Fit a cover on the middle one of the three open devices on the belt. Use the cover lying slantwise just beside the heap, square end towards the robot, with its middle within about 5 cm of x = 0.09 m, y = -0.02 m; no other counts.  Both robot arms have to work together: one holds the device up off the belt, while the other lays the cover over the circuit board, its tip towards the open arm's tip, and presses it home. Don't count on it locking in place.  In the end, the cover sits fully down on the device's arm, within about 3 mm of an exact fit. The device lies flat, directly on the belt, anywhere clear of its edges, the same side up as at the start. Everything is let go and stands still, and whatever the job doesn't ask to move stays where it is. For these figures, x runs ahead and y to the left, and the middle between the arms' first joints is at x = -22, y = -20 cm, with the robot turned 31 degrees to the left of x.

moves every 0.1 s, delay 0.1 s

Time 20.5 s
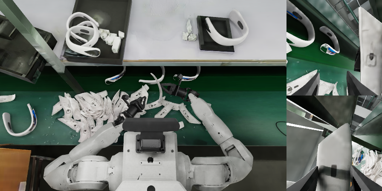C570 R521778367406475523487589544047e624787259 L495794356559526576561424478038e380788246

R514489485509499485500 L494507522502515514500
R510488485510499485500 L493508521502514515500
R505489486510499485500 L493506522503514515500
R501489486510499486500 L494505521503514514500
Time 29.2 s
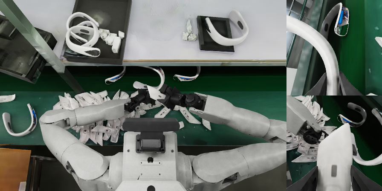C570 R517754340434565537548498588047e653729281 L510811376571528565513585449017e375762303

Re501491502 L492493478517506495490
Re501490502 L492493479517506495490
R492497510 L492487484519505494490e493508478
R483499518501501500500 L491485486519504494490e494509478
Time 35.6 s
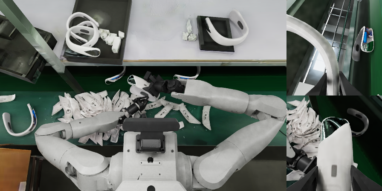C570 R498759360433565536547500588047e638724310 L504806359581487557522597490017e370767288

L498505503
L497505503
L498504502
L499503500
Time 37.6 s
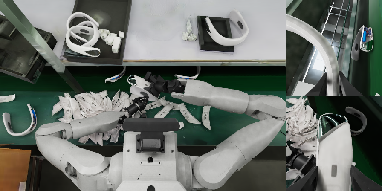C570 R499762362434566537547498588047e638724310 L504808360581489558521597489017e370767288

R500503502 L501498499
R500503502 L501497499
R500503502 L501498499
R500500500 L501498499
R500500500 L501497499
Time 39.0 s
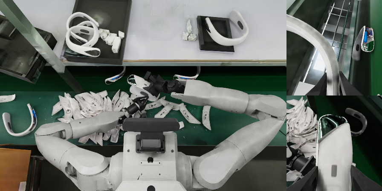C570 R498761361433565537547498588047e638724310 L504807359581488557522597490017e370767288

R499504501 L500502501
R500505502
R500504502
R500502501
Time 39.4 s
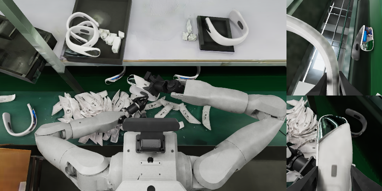C570 R498762362433564537547497588047e638724310 L503808360581489558521597489017e370767287

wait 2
R500502501
R500503501
R500502501500500500515
R500501500500500500515
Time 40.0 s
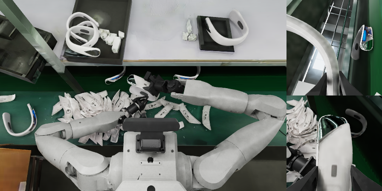C570 R498762362433564537547497588050e638724310 L504808359581489558521597489017e370767287

R500499499500500500511
R499498496
R499495495
R499493495
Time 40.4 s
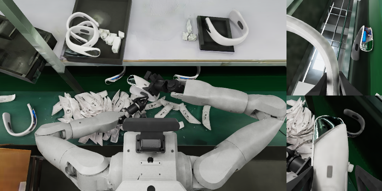C570 R498762363434564539547496588060e638724310 L504807359581489558521597489017e370767288

R500486493
R501480492 L499501501
R500484493 L498503501
R500491497 L495505503
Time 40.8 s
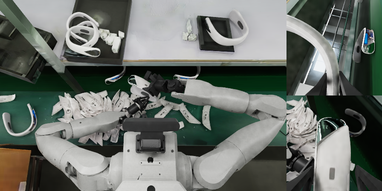C570 R498757361433564538547497588060e638723310 L505806359582487556522597490017e370767288

R500497497 L495506503
R499498496 L496504501
R499499496 L498503500
R499499496 L499502500
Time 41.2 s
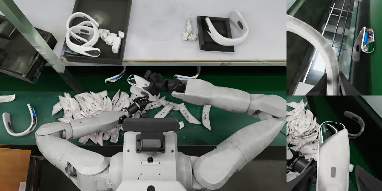C570 R498757361433564538547497588060e639722310 L504807359581488557522597489017e370768288

R500499498
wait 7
R510492498
R521484497
R530480499 L503503508493498502490
R533480502 L505506516485496504490
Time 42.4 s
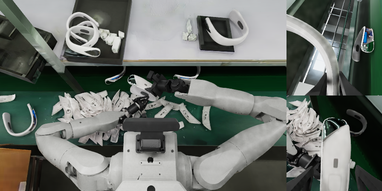C570 R503754359433565536546498589060e642720306 L504808360581489558521597488017e370767288

R534489501 L507504521482495505490
R535494500 L509498522484495504490
R537499501 L511498522484496504490
R537501502 L511500521484496504490
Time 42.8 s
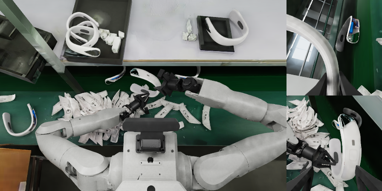C570 R517750358433565536546498589060e651717291 L506813368575515564515591461017e372767291

R537503502 L511501521483496504490
R536504501 L511499522483495504490
R536504501 L511498522484496504490
R536504501 L511499522484496504490
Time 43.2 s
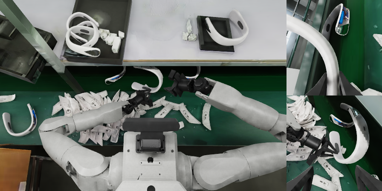C570 R530751358433565536546498589060e656715278 L508816375569537562512579439017e376767297

R523503502 L511501522484495505490
R510501503 L510501523484495505490
R501500502 L512500522484496504490
L511499524484496504490
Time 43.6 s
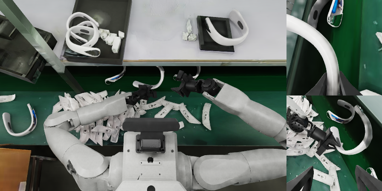C570 R536752358433565537547498588060e658715271 L511819383561557555512562422017e382768305

L511500524483495504490
L511500524483495504490
L512501524484496504490
L512503523484496505490
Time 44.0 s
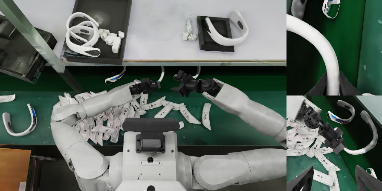C570 R536752358433565537547497588060e658715271 L513822390552574542514540410017e392767314

L512509524483495505490
L512513524483495504490
L513519522484496504490
L510522519486496504490
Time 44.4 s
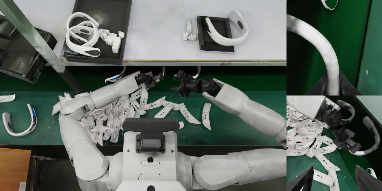C570 R536752358433565537547497588060e658715271 L517829398544586525519518404017e403767323

L509519515489497503490
L508515511492498502490
L507511509493499501490e518491514
L507509507494499501490e515490514
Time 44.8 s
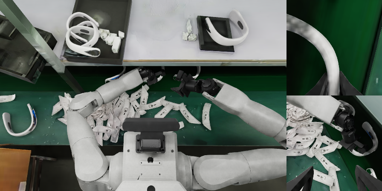C570 R536752358433565537547497588060e658715271 L518838402540591515523506403017e412766328

L505503510497499501490
L505501509498499500490
L505502506497500500490
L504503504497500500490
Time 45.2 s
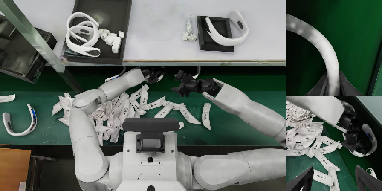C570 R536752358433565537547497588060e658715271 L518841404538592511524502403017e417765331

L505503504497500500490
L504502504497500500490e509491509
L505500503e506489509
L503495506
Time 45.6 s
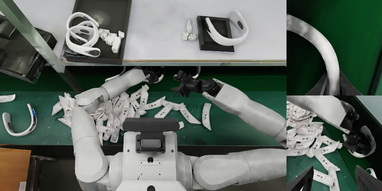C570 R536752358433565537547497588060e658715271 L519844405537593507525498403016e419764332

L503496503
L502497502
L502497501
L502497501
L501498501
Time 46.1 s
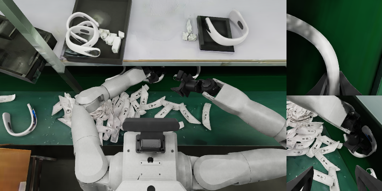C570 R536752358433565537547497588060e658715271 L519843405537593508525498403016e420762334

hold
hold
L501502500
L501504500
L501506499
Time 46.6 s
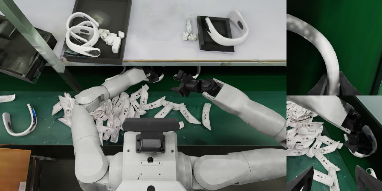C570 R536752358433565537547497588060e658715271 L520843406537592508524499403016e420762334

L500508498
L500509497
L500509497e502498502
L500510497e502498502
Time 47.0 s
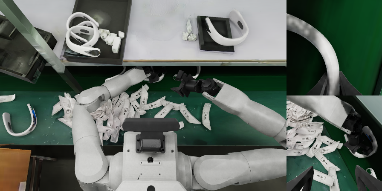C570 R536752358433565537547497588060e658715271 L520844406538592508525498403016e421762334

L500500500
L500500500500500500490
L498503499
L497505497
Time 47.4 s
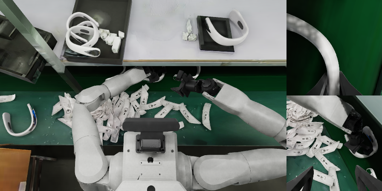C570 R536752358433565537547497588060e658715271 L521844407538592508524498403016e421761335

L498504497499500500514
L498504497499500500513
L498503499500500500511
L498502499
L499502499
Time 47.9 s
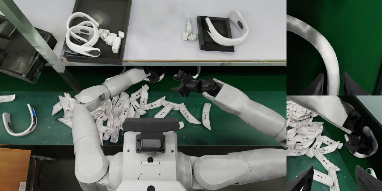C570 R536752358433565537547497588060e658715271 L521843407539592508524498403027e421761335

hold
L499500499500500500515
L499498499500500500515
L491482498500500500510
L484466497
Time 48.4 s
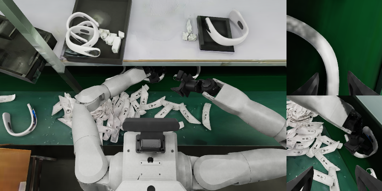C570 R536752358433565537547497588060e658715271 L521842405539592507523498403041e418760335

L475461492
L470461492
L474476489e466481496
L481490489e477485497
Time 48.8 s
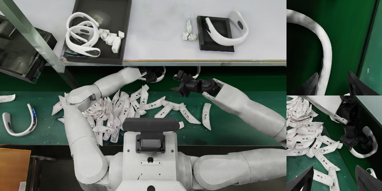C570 R536752358433565537547497588060e658715271 L514829401540591507524497403042e409756333

L486498490
L491495493
L494496493
L494497495
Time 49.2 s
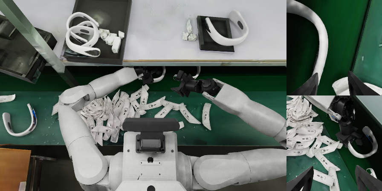C570 R536752358433565537547497588060e658715271 L509828398539592507523498403042e402752332

L492498496e492492500
L492499495e492491500
L493498494
L496496500
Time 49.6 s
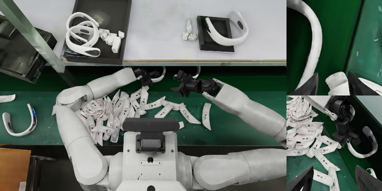C570 R536752358433565537547497588060e658715271 L506829394538592506524497403042e399751331

L498495503
L499497503
L499498502
L499498502
L499498502
hold
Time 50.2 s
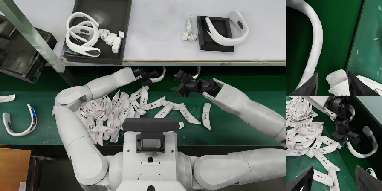C570 R536752358433565537547497588060e658715271 L506828394538592507524497403042e399750331

hold
hold
hold
hold
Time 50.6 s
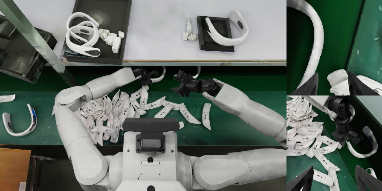C570 R536752358433565537547497588060e658715271 L506827395538592507524498403042e398750331

hold
hold
hold
hold
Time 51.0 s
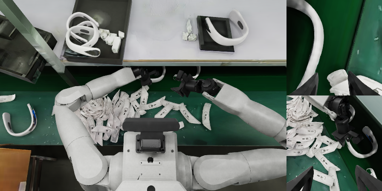C570 R536752358433565537547497588060e658715271 L506827395538592507524498403042e398750331

hold
hold
hold
hold
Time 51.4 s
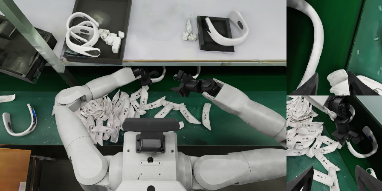C570 R536752358433565537547497588060e658715271 L506827395538592507524498403042e398750331

done
